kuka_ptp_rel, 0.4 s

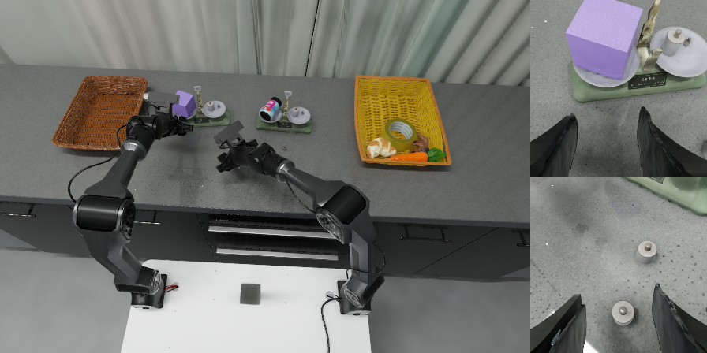R joints 44 113 -86 4 21 0, 386 92 57, 50 50 -70, 71 -71 0, 45. L joints -4 98 -76 -2 29 -1, 466 255 105, 70 -5 -71, -8 -100 -1, 46. Camera -174 -18 882, 51 -1 -86, 2 -100 2

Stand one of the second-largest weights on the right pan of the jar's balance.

R: PTP_REL {A1 -0.36, A2 2.69, A3 1.00, A4 2.09, A5 -3.80, A6 -2.02}
R: GRIP(46.4)
L: GRIP(46.7)
